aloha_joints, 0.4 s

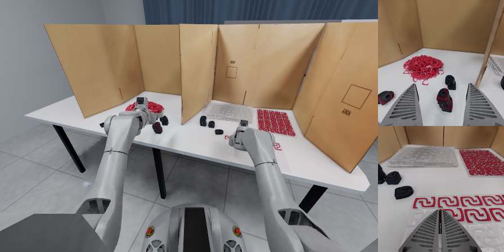R joints -71 6 -1 -98 15 -59 -32, 444 -254 22, 73 -23 -64, -30 -95 0, 3. L joints 67 0 0 -103 0 54 1, 521 238 157, 91 2 -41, 2 -100 -1, 118. Base. Camera -238 26 576, 84 0 -55, 0 -100 0
[1.166, 0.004, -0.006, -1.797, -0.001, 0.950, 0.011, 0.99, -1.231, 0.107, -0.010, -1.712, 0.263, -1.024, -0.556, 0.02, 0.000, 0.000, 0.000]

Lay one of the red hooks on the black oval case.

[1.166, 0.004, -0.006, -1.797, -0.001, 0.950, 0.011, 0.99, -1.131, 0.139, -0.024, -1.640, 0.265, -1.060, -0.577, 0.00, 0.000, 0.000, -0.001]
